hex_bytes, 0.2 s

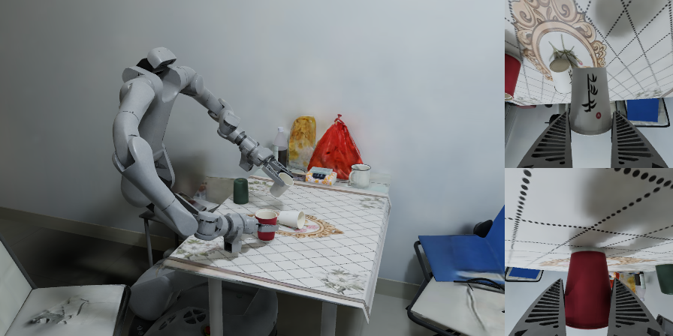R 52 806 1581, 60 34 72, -77 1 64, 87. L 138 705 1792, 73 55 -40, 48 0 88, 75. Camera 868, 0 34 94, 100 0 0

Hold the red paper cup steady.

8008008008008008004D376469A7EE87E6D4852692
